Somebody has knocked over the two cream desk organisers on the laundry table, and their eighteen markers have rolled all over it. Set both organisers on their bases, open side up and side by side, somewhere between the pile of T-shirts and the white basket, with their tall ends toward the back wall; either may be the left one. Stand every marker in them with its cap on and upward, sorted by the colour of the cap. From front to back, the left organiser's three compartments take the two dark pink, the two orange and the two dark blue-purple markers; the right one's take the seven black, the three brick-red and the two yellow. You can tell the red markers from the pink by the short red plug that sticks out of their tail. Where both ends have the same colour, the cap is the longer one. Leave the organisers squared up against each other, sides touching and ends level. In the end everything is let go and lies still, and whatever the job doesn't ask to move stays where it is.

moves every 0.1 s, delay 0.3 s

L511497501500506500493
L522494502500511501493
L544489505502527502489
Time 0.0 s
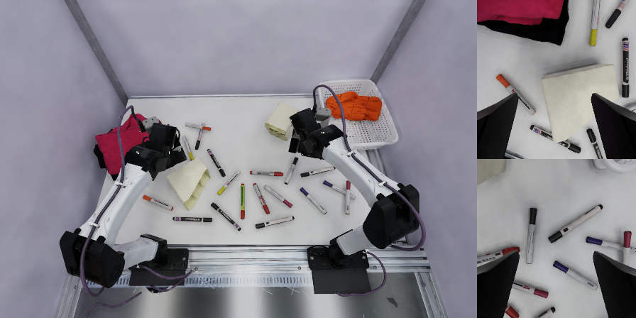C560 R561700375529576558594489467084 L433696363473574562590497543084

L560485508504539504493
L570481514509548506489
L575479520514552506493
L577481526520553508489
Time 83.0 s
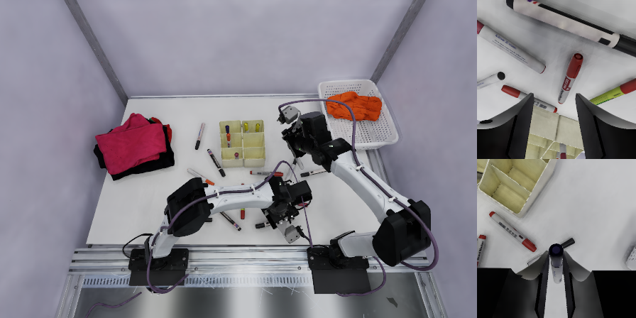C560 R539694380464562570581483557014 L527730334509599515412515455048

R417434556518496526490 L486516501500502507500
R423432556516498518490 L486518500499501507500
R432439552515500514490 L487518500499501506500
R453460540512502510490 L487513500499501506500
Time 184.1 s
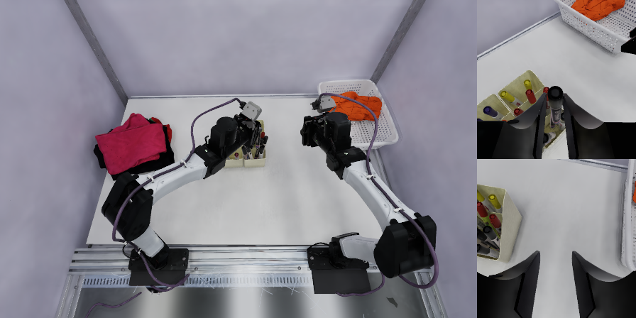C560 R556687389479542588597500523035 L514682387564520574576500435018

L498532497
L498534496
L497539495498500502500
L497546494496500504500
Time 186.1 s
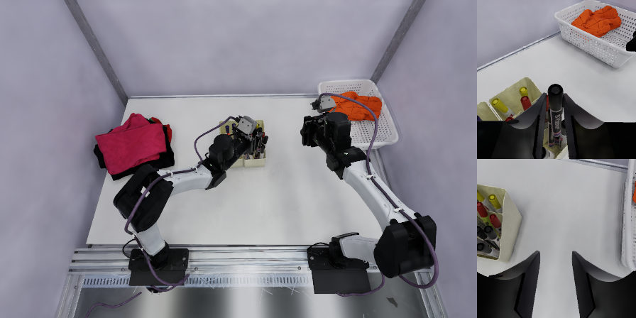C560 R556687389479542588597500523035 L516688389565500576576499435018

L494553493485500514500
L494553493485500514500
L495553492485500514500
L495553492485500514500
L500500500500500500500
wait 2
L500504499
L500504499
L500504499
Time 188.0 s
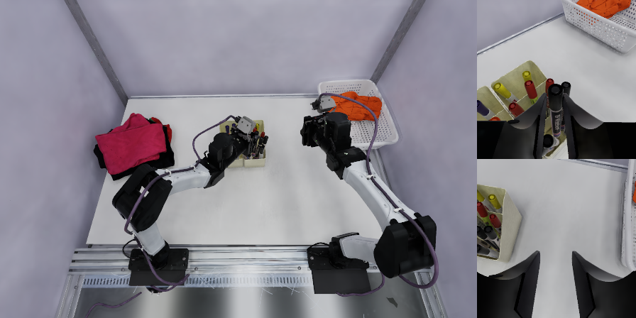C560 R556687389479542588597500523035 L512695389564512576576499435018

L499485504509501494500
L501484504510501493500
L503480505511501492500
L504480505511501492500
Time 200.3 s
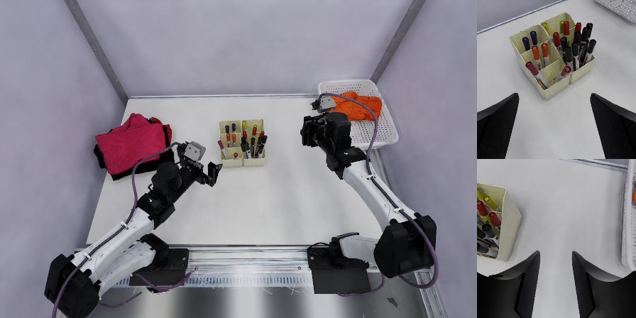C560 R556687389479543588597500523035 L474688361555517582583500444082

hold
hold
hold
hold
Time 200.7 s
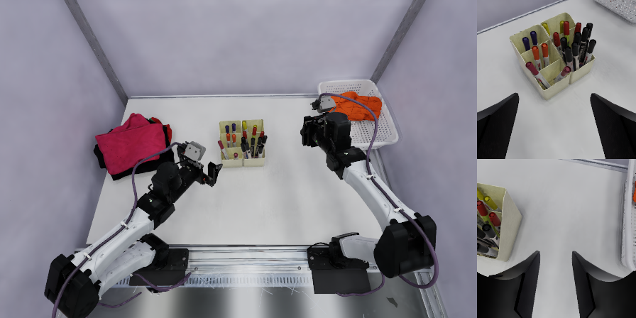C560 R556687389479543588597500523035 L474688361555517582583500444082

done
